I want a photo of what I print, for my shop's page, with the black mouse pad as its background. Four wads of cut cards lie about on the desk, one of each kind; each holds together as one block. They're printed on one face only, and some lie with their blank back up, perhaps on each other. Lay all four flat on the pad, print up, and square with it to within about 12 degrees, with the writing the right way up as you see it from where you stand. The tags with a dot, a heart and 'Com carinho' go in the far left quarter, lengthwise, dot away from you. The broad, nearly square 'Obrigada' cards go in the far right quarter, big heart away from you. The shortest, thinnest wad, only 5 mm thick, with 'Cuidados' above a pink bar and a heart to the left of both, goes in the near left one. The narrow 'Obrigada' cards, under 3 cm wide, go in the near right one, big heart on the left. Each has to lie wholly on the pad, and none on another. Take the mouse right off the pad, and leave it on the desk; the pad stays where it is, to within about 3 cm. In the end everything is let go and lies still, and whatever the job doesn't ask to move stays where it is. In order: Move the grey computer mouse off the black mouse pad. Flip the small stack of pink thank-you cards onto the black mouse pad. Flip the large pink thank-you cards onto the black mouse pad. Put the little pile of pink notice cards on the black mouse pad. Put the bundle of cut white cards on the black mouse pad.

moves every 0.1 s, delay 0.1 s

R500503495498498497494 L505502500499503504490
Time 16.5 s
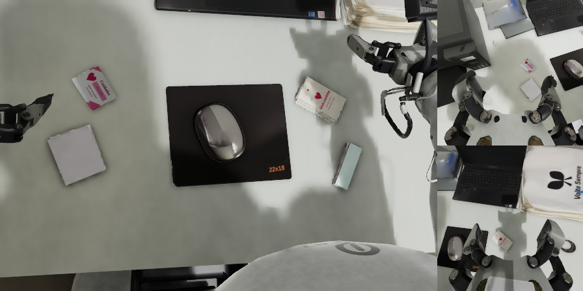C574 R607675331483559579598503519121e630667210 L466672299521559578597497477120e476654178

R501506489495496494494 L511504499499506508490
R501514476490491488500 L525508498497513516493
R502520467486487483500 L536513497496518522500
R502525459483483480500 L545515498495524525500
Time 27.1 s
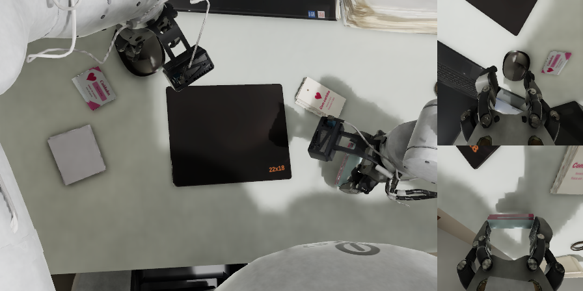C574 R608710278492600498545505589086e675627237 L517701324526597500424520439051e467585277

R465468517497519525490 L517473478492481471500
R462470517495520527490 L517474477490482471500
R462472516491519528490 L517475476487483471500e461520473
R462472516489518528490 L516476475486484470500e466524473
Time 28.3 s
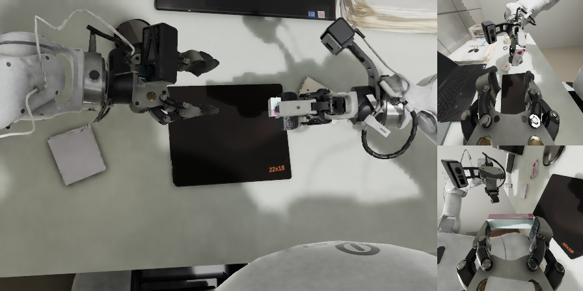C574 R557672294403523496522596516086e667639238 L539667297600506503503505400051e438605255

R476483509488502517490 L503498496496500495500
R485490506493501510490 L501501499
R494495504497501505490
R498498502
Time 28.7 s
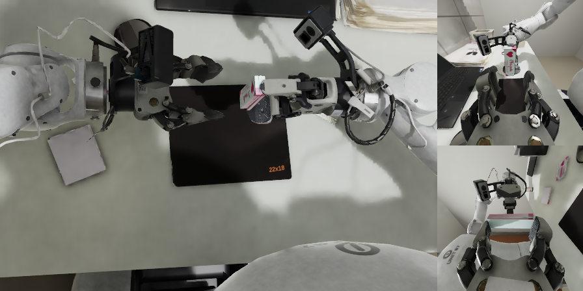C574 R548666297400501496501600499086e659647240 L540666296600500504504500400051e438608255

hold
R500498501
R500498501
R500498501
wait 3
L504500500
L509500501
L517501502
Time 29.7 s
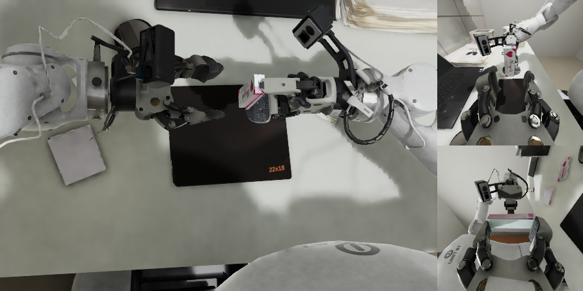C574 R548666297400500497500600499086e659647240 L541666296600500504504499400051e439608255

L523501502
L523500501
L520500501
L512500500
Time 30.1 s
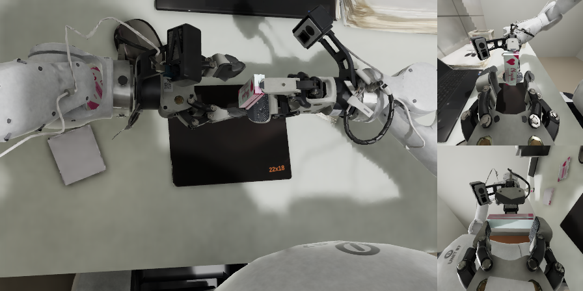C574 R548666297400500497500600499086e659647240 L548666297600500504504500400051e442610258

L506500500
L502501500501500500460
L501501500501500500460e498503497
L500501500501500501462e497503497
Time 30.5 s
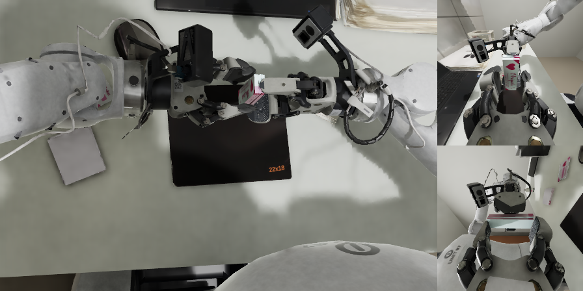C574 R548666297400500497500600499086e659647240 L552666297600499503503500400032e444610260

L499500500500500501474
L499500500500500500474
L499501500500500500474
hold
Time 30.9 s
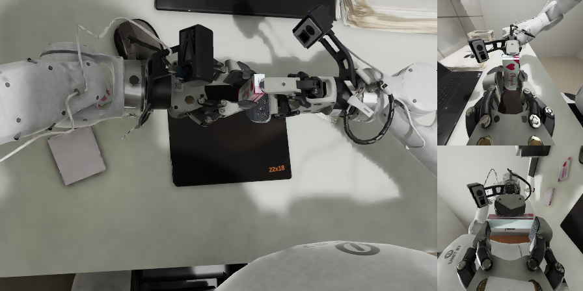C574 R548666297400500497500600499086e659647240 L552666297600499503503500400027e443611259

hold
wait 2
R500500500500500500529
R500500500500500500529
R500500500500500500524
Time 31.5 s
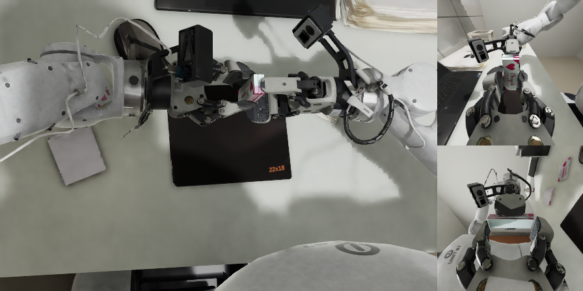C574 R548666297400500497500600499099e659647240 L552666297600500503503500400027e443611259

R500500500500500500506
hold
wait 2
R506500500 L498500499498500501490
R512500500500500499500 L496501499496500502490
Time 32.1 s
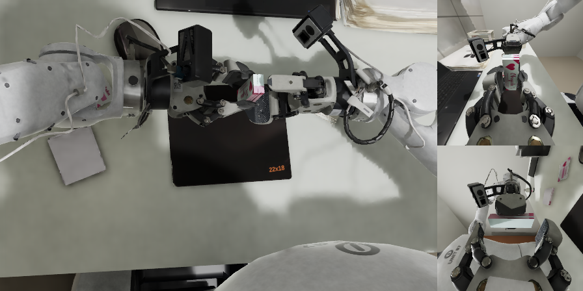C574 R548666297400500497500600499114e660646240 L552666297600500503503500400027e443611259

R531501501500500494500 L496505498487499506490
R545502501500500489500 L498509496478498510490
R559503504500501481500 L503511494472497513490
R565502503501500476500 L507512493468496515490
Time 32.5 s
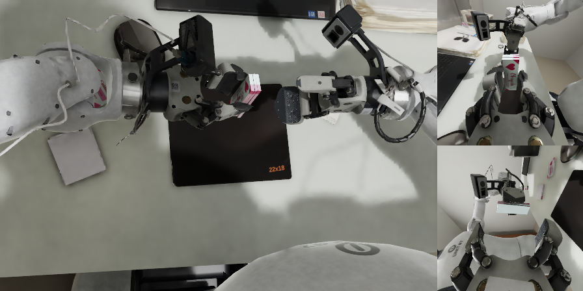C574 R559666297400508496508600499114e666641238 L550669296599510505506481402027e441608258

R565499504502500475500 L509512492468494515490e499489502
R560500503502500476500 L510512492469492515490e501492503
R543499502502500483500e513478490 L510511492469489514490
R527499502501501490500e506489493 L510511492470488515490
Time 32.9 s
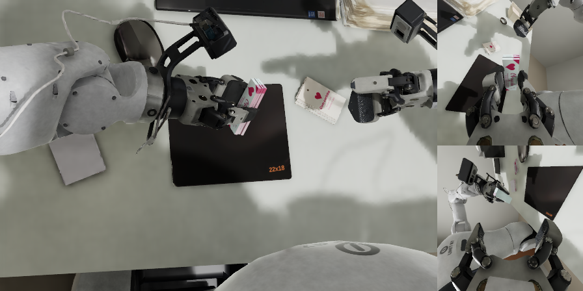C574 R587667299411545497545589501114e678623233 L554677294593537505529435429027e442603260

R511501500500500496500 L510513491471486515490
R503501499 L510512492472484515490
L510512491472482515490e508505507
L511511492474481515490e510509507
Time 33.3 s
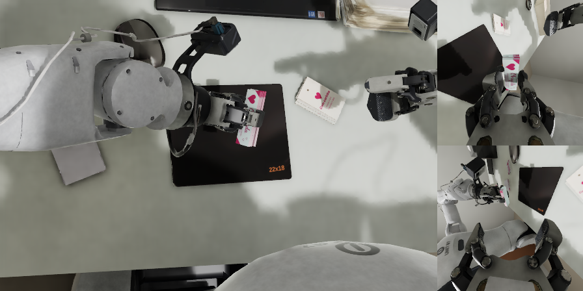C574 R592667299413550497550587501114e679621232 L556683292582556505555423468027e444600263

L512512491475479515490
L512512492476478515490
L511512492478476515490
L511513493480474515490
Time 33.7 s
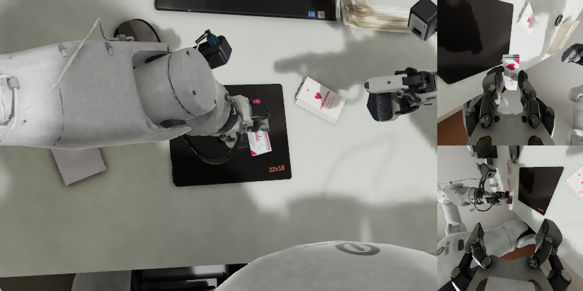C574 R592667299413550497550587501114e679621232 L560690290563578503575439526027e451605267

L511513492482473515490e522530505
L511514492483472515490e526530505
L512514492485471514490
L511514493487471515490
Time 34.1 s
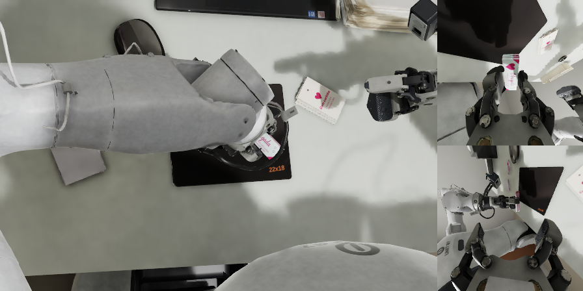C574 R591667299413550497550587501114e679621232 L562696288544590503567465566026e459614270

L511514493489469516490
L511514494491468516490
L511514493493469516490
L510515493494469516490
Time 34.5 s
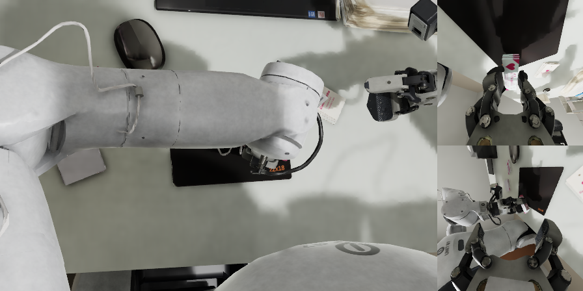C574 R591667299413550497550587501114e679621232 L565703285517598502527493596026e477621274

L509521493496474512490
L507527495498480509490
L502529496499490506490
L501528497500497503490e514503498
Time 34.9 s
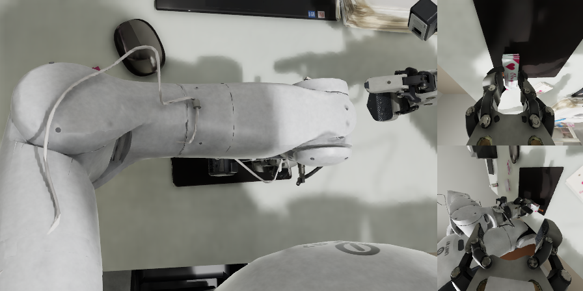C574 R591667299413550497550587501114e679621232 L567710284501600500494500600026e490627273

L499519499e508497502
L498508501
L500502502
hold
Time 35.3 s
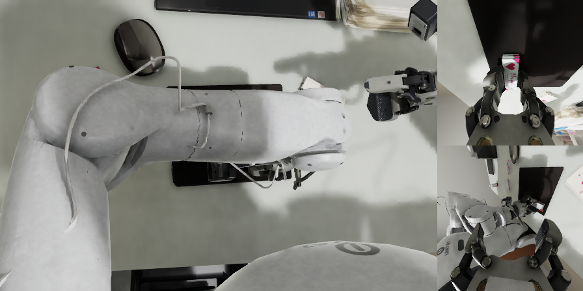C574 R592667299413550497550587501114e679621232 L568718283499600500491500600026e494628272

hold
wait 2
L500500500500500500514
L500500500500500500514
L500500500500500500512
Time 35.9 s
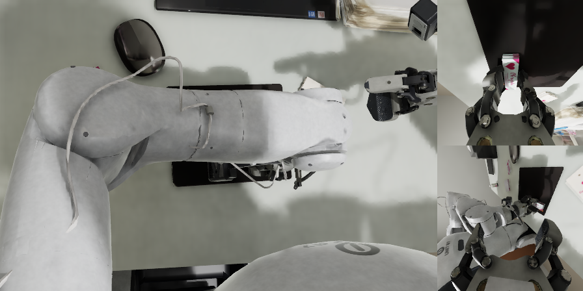C574 R592667299413550497550587501114e679621232 L568718283499600500491500600027e494628272

hold
hold
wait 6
L500495500
L500490500
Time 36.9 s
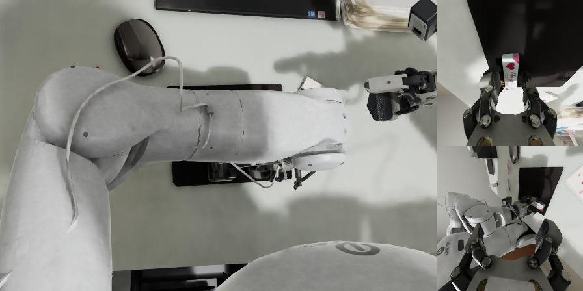C574 R592667299413550497550587501114e679621232 L568718283499600500491500600039e493627273

L495480500500502499540
L489472501500505499540
L473476502500512500540e472476510
L460482502500518500524e461474508
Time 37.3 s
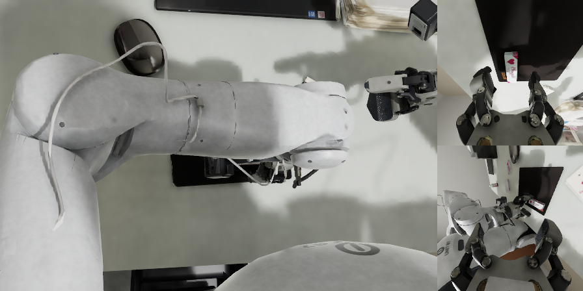C574 R592667299413550497550587501114e679621232 L564710282500600499498501600078e488623274

L443491503501523501512
L437496501501527500500
L433499500500527500500
L434498500500527500500
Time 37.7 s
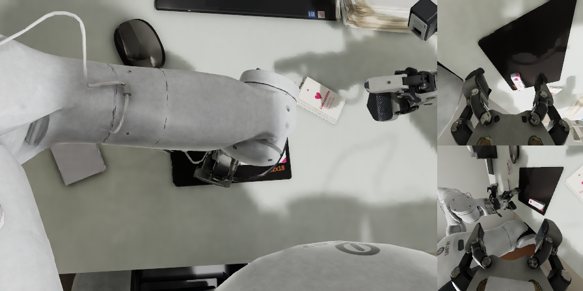C574 R592667299413550497550587501114e679621232 L542707283500600500534500594095e469613274

L433498500500527501500
L433498499500527501500
L434498498500526500500
L434498497499526501500
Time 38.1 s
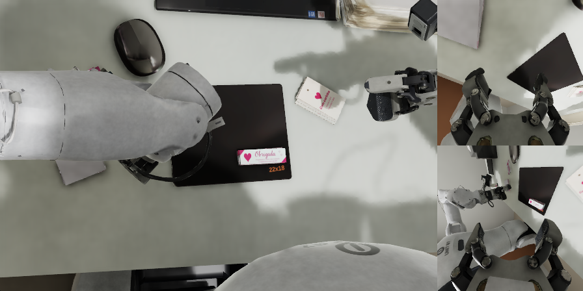C574 R592667299413550497550587501114e679621232 L515706283500600501570499571095e448605265

L439499497499524501500
L442498498499522501500
L455498498499516501500e487468486
L469498499500511501500e495472495
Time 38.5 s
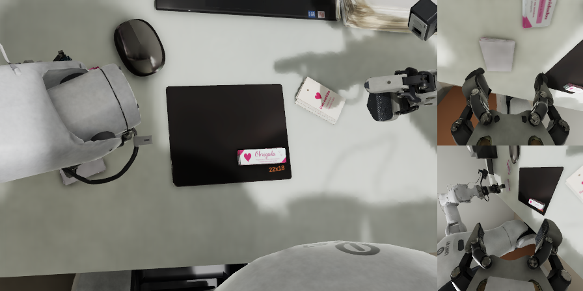C574 R592667299413550497550587501114e679621232 L496706282501600501588499547095e435597254

L484498501501505501500
L495499500
hold
hold
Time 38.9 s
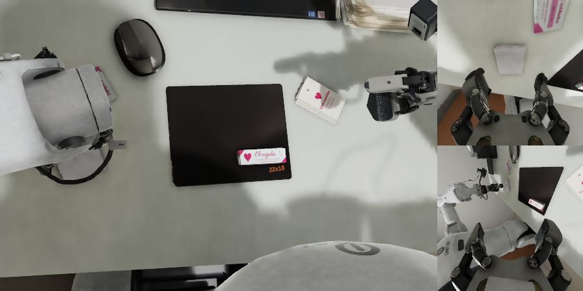C574 R592667299413550497550587501114e679621232 L488706282500600501592500538095e434591252

hold
L500505499
L500510499
L499520497499501500500
L499528497499502500500e513506516
L497528496e514505517
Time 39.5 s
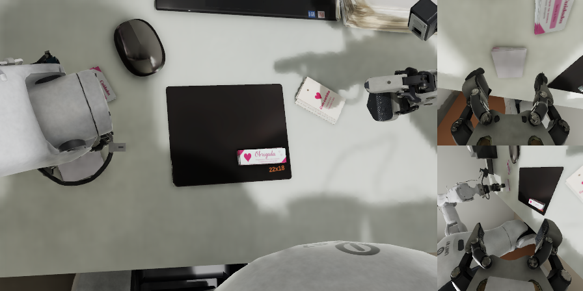C574 R592667299413550497550587501114e679621232 L489711282501600501593499538095e436592254

L496524497500502502500
L498515498
L499508497
L499503500500500500460
